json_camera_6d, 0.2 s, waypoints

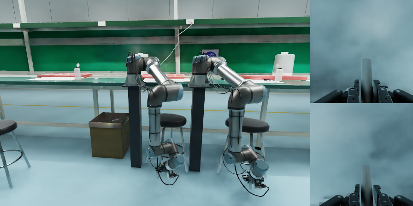R 697 575 1301, 18 64 75, -96 -4 26, 28. L 29 543 1413, -44 53 72, -88 -9 -47, 29. Camera 949, 0 -97 -24
{"right": {"position": [0.697, 0.575, 1.301], "rotation": [-0.198, 0.767, -0.610, -0.964, -0.039, 0.264], "gripper": 0.028}, "left": {"position": [0.029, 0.543, 1.413], "rotation": [0.187, 0.841, -0.508, -0.878, -0.089, -0.471], "gripper": 0.029}}

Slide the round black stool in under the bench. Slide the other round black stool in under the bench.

{"right": {"position": [0.701, 0.570, 1.317], "rotation": [-0.197, 0.769, -0.609, -0.963, -0.037, 0.265], "gripper": 0.000}, "left": {"position": [0.024, 0.540, 1.436], "rotation": [0.163, 0.847, -0.507, -0.893, -0.092, -0.440], "gripper": 0.000}}
